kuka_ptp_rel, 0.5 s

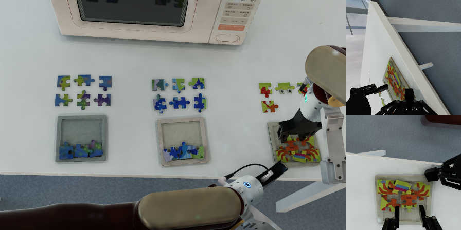R joints 99 41 -130 -72 -39 -58 29, 454 -329 27, -8 -4 -100, -13 99 -3, 37. L joints -48 -5 93 -72 34 26 -22, 382 -302 13, 43 -69 -58, -37 45 -81, 0. Camera 168 12 892, 36 -8 -93, -1 -100 8

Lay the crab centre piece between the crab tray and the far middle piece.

R: PTP_REL {A1 -1.66, A2 -0.44, A3 0.26, A4 0.90, A5 -1.33, A6 0.85, A7 -1.12}
R: GRIP(36.1)
